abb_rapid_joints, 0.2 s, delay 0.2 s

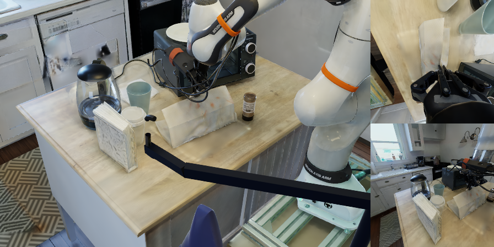R joints -29 -1 31 -144 -3 150 107, 490 16 139, 11 -2 -99, 97 -20 11, 8. Camera -313 879 924, 55 -56 -62, -71 -71 0
MoveAbsJ [-29.0,-1.3,31.5,-144.3,-2.5,149.9,107.0], vmax, fine, tool0;
g_MoveTo 8.5;

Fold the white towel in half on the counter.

MoveAbsJ [-27.9,12.7,28.5,-136.7,-20.2,156.0,119.3], vmax, fine, tool0;
g_MoveTo 0.0;
